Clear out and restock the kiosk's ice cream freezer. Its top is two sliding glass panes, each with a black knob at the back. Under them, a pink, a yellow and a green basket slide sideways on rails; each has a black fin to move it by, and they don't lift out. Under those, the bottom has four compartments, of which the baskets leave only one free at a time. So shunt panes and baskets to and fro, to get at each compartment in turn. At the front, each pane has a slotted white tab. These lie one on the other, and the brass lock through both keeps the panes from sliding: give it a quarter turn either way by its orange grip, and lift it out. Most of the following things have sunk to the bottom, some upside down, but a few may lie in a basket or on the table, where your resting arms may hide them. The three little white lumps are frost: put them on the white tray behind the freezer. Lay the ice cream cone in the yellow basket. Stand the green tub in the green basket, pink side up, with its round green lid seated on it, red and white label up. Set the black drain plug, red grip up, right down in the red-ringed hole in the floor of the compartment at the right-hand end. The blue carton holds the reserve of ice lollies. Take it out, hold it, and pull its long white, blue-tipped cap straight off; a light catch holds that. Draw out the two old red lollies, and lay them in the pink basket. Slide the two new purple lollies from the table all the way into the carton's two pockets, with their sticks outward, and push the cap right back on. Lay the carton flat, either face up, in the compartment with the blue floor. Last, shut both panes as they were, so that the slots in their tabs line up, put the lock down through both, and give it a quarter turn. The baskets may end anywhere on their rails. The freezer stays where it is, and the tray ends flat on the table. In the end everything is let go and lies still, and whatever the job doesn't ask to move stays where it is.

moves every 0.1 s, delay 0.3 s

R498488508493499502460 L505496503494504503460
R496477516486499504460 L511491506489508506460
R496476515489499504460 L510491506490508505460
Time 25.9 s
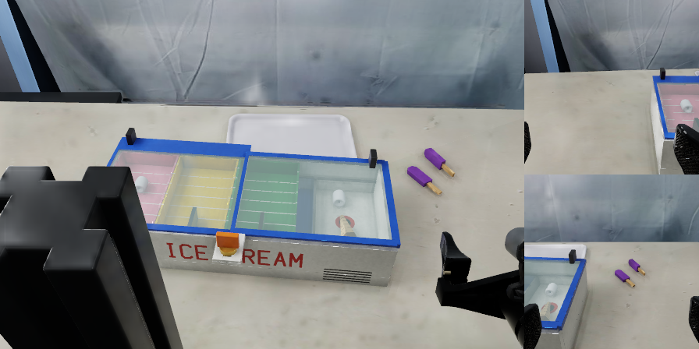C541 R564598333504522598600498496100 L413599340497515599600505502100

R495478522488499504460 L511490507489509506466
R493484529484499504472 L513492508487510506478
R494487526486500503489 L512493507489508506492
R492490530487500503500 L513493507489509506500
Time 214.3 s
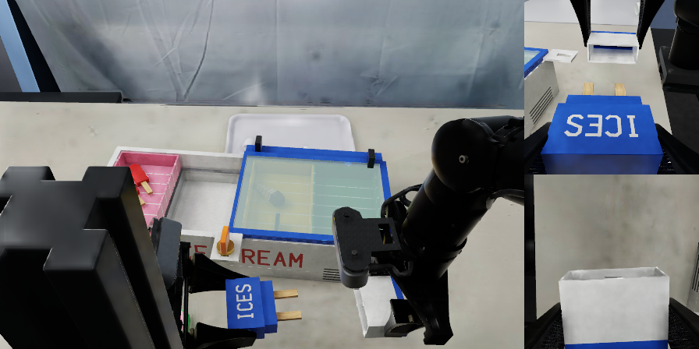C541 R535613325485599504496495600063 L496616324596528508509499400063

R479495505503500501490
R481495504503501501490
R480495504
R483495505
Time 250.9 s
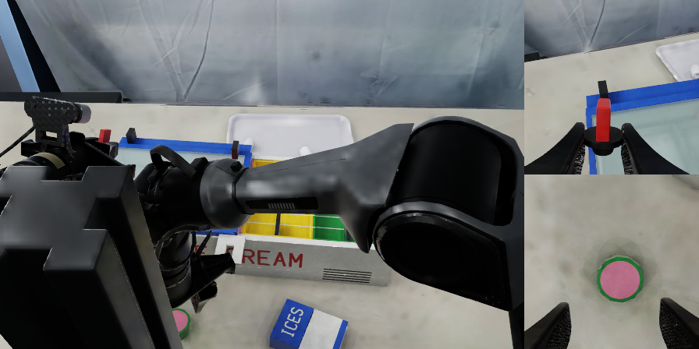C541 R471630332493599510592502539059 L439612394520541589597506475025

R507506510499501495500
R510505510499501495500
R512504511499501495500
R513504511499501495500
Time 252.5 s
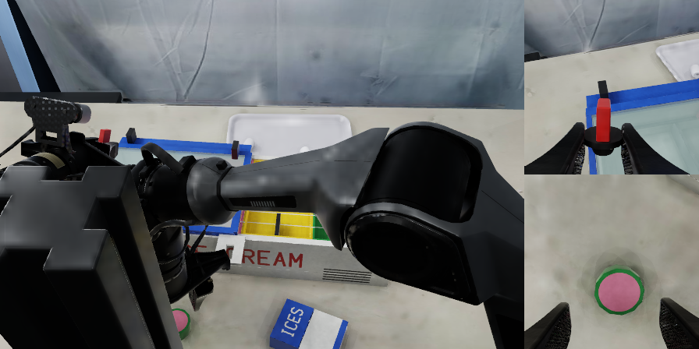C541 R470632334497600507592500539059 L439612394520541589597506475025

R501515502
R500518503
R498516503
R497513503
R496510503
R497509503
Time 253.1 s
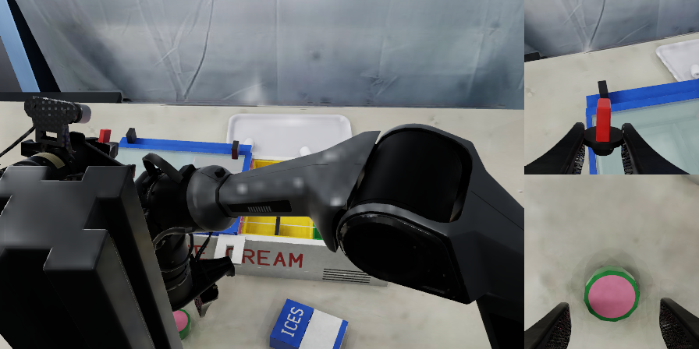C541 R472637334500600506592498539059 L439612394520541589597506475025

R497509503
R497509503
R497508502
R497504502
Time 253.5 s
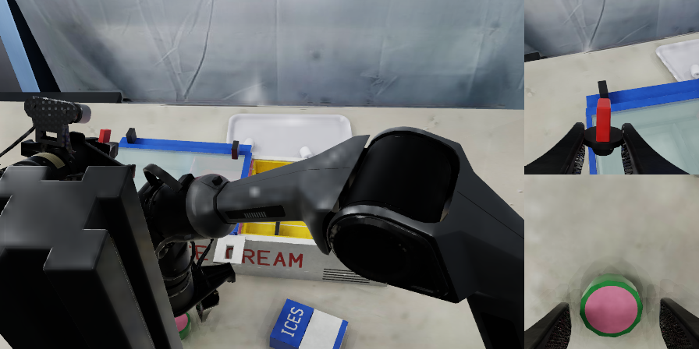C541 R472640334499600506592498539059 L439612394520541589597506475025

R497502501
R497500501
R497500501
R497500501
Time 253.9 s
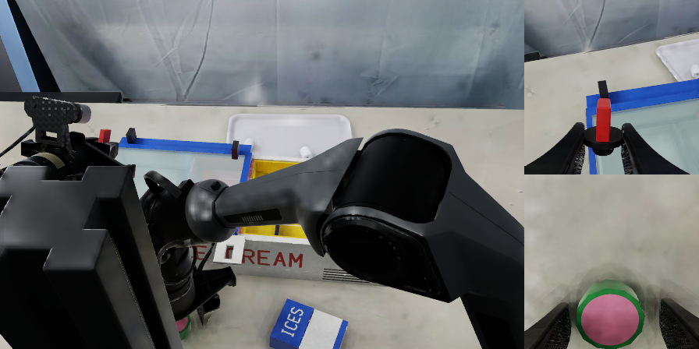C541 R472642335499600506592498539059 L439612394520541589597506475025

R497500501
R498500501
hold
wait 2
R500500500500501500460
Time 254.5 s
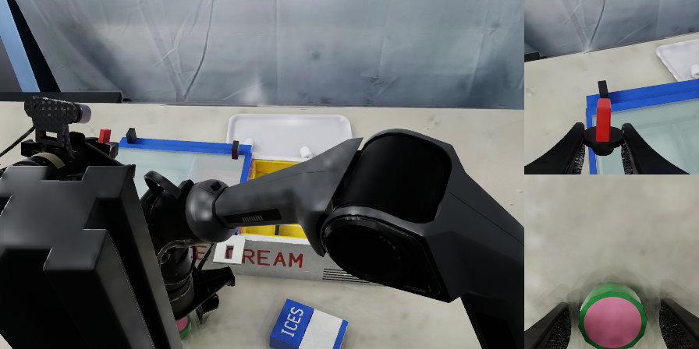C541 R471643335499600507592499539059 L439612394520541589597506475025

R500500500500501500460
R500500500500501500460
R500500500500500500461
R500500500500500500461
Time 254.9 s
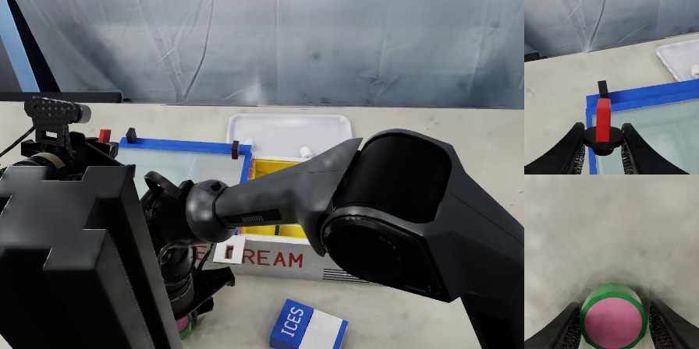C541 R471643335498600507592499539043 L439612394520541589597506475025

R500500500500500500461
R502479499
R504459498
R516455498500503500490
R527458498500504501490
R532469498500505501490
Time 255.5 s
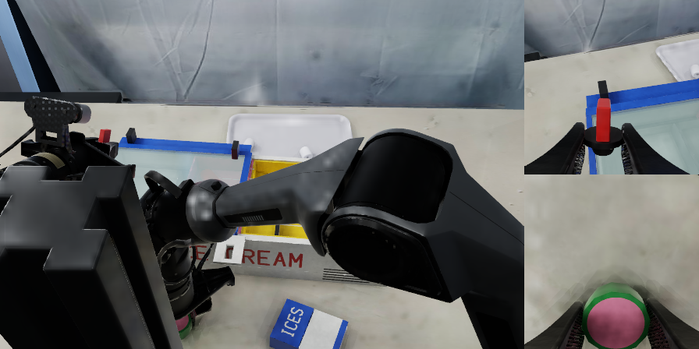C541 R472641335498600507592499539041 L439612394520541589597506475025

R539480497499506500490
R541484497499506500490
R540486497500506500490
R539486498500506500490
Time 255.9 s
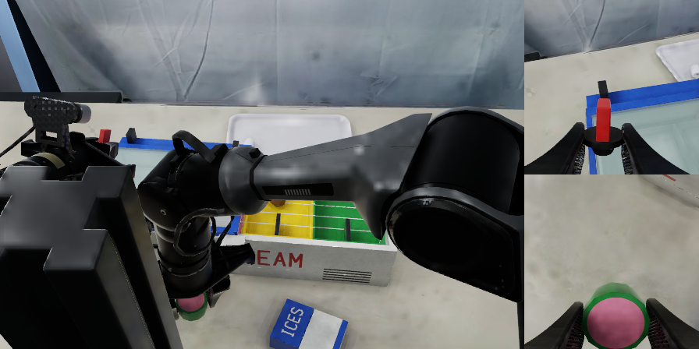C541 R479629335498600508594499535041 L439612394520541589597506475025

R539486498500507501490
R538487499500507501490
R539487500501507501490
R539487500501506501490
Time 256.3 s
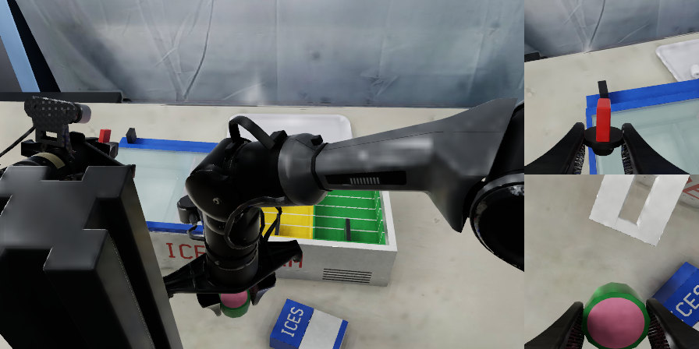C541 R493625333500600507596498529041 L439612394520541589597506475025

R538487501501506501490
R539487502501506501490
R541487502500507501490
R540488502500506500490
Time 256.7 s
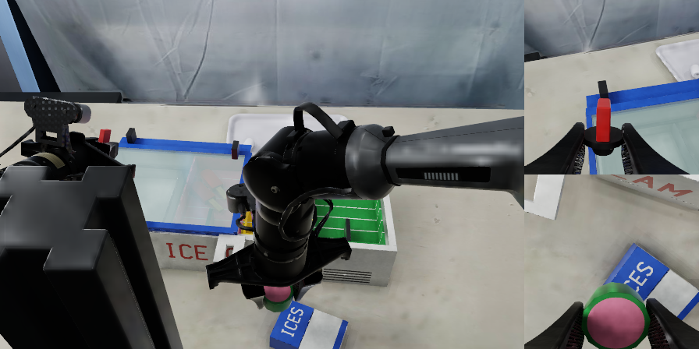C541 R506621333500600507598498520041 L439612394520541589597506475025

R540488503500507500490
R541488504499508500490
R539488505499508500490
R537489510499509500490
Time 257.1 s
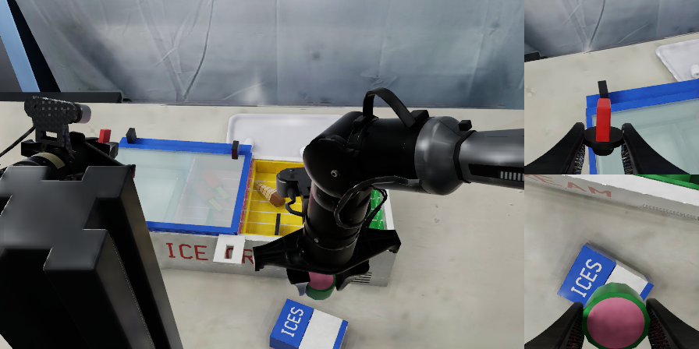C541 R519618335500600509599499511041 L439612394520541589597506475025

R536490514499511501490
R533490516499511501490
R524491524500512501490
R515491532501513502490
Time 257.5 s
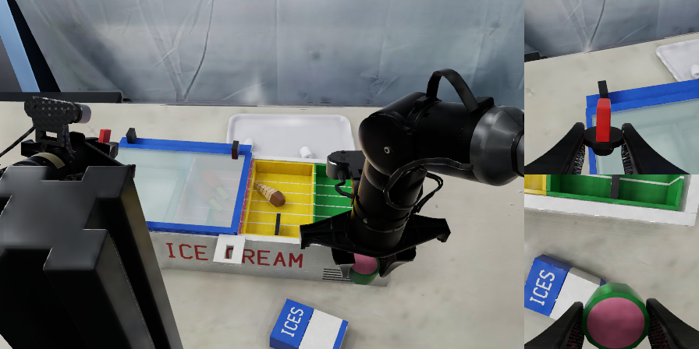C541 R531615338501600510600499502041 L439612394520541589597506475025

R510493535501513502490
R501497538500513502490
R494499541500513502490
R491500540500512502490
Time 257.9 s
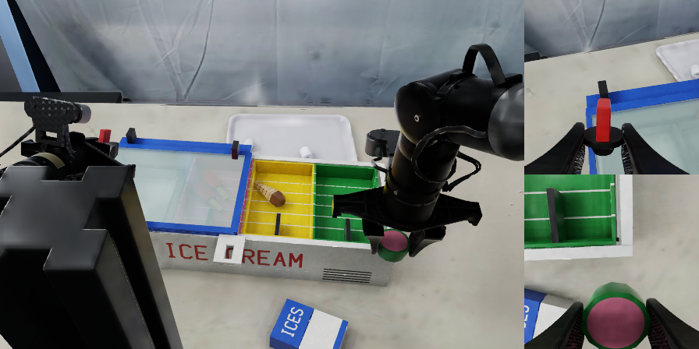C541 R541613345503600509599498488041 L439612394520541589597506475025

R488501539500512502490
R485501539500512502490
R484501537500511501490
R483505536500510501490
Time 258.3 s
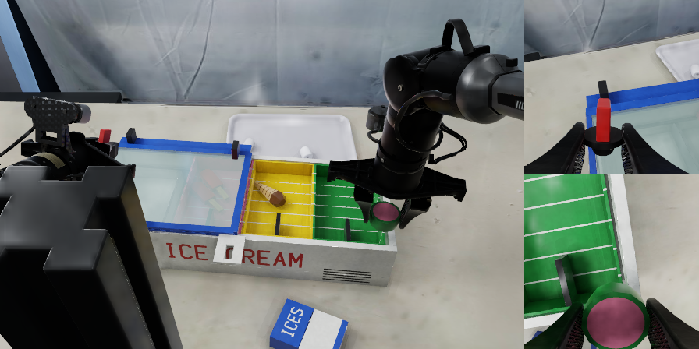C541 R541614360503600509596499473041 L439612394520541589597506475025

R482508534500509500490
R482510531499508500490
R486506520499505500490
R491509510
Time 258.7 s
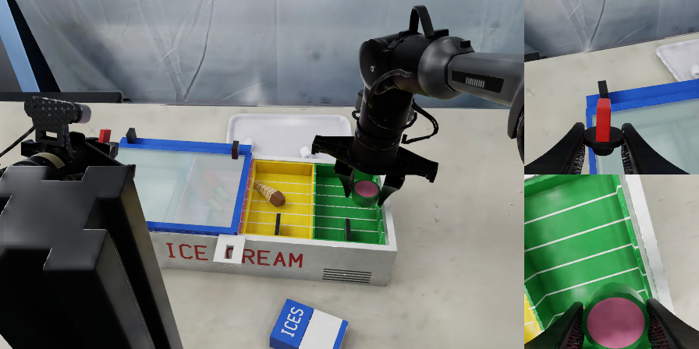C541 R537616373503600509592501461041 L439612394520541589597506475025

R494512504
R495513503
R495513503500500500490
R496512502
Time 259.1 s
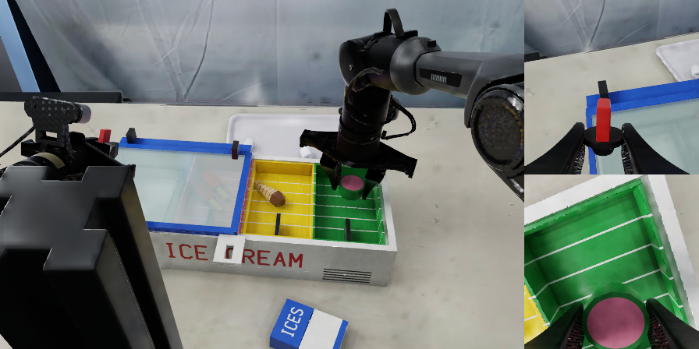C541 R534620380504600507589500455041 L439612394520541589597506475025

R496510501
R496509501499500500490
R495509501
R496509501
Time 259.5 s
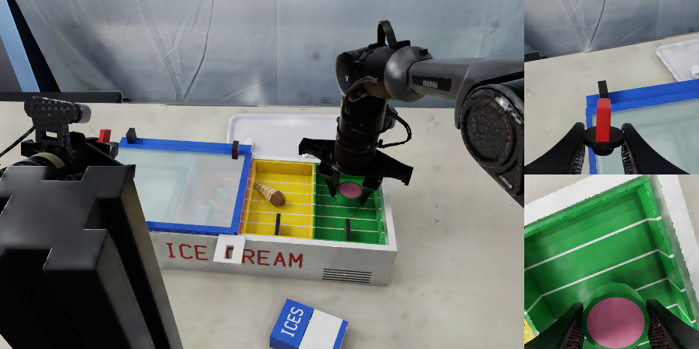C541 R534625381504600507589499454041 L439612394520541589597506475025

R495506502
R495503501
R496501500
R496500499
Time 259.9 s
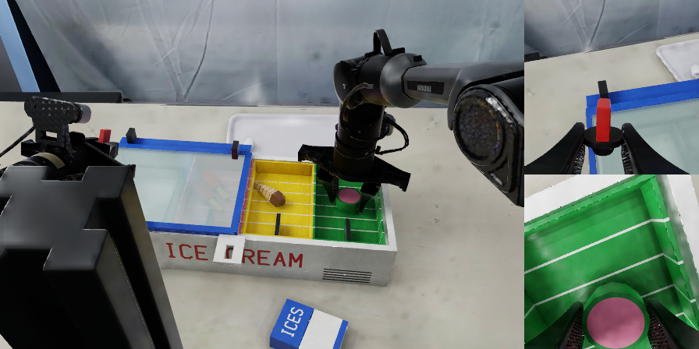C541 R534628381505600505589498454041 L439612394520541589597506475025

R496500499
R496500499
R498500500
R499499500
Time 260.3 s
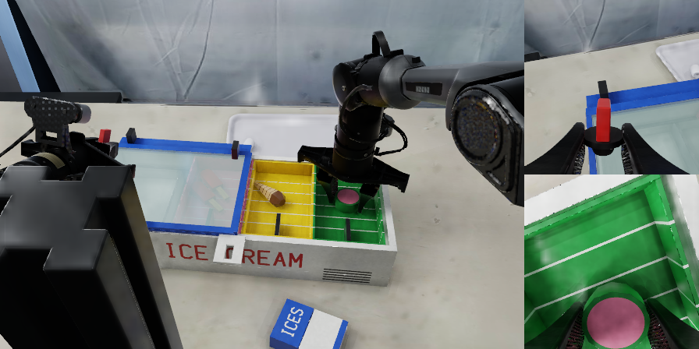C541 R533628381504600506589499454041 L439612394520541589597506475025

hold
hold
hold
R500500500500500500516
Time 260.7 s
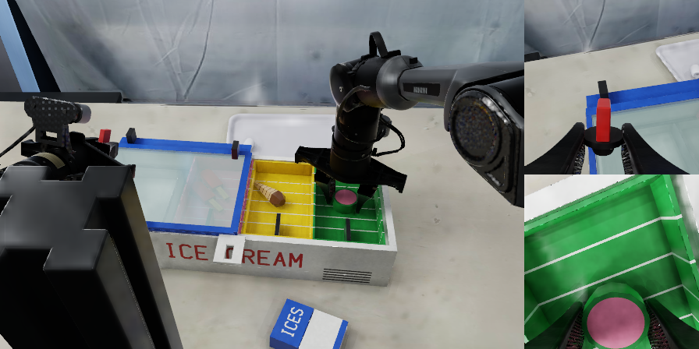C541 R532628381504600506589499455041 L439612394520541589597506475025

R500500500500500500516
R500500500500500500514
hold
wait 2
R500480497501499500500
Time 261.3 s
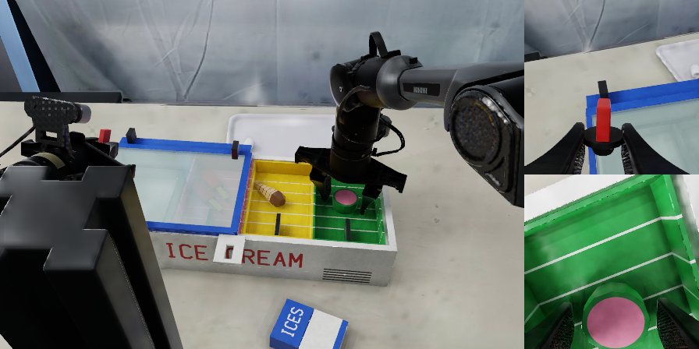C541 R532628381504600506589499455055 L439612394520541589597506475025

R500461493502498500500
R498462482504490499467
R497473472504483499467
R497489464504478498481
R498498462505476497500
R499505470505480498500
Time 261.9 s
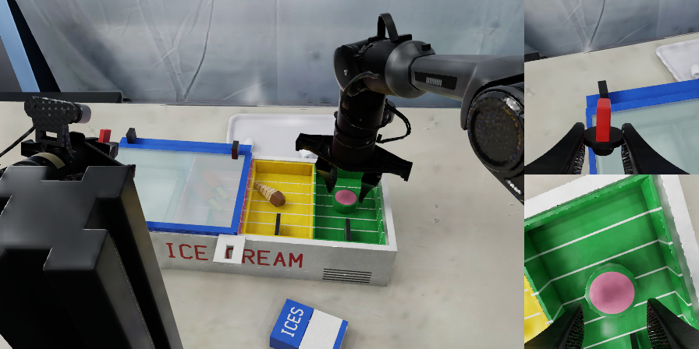C541 R532620378504600509591500458034 L439612394520541589597506475025

R500510479505484498500
R500514490504490499500
R500516497503495500500
R500516501502497500500
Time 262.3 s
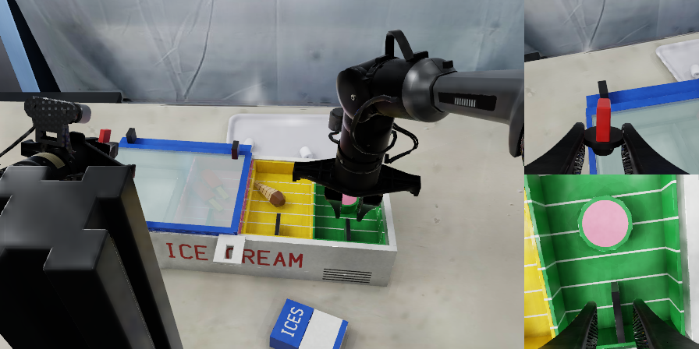C541 R531620365503599513598499480023 L439612394520541589597506475025

R500516502
R485512503
R471507503
R470502503
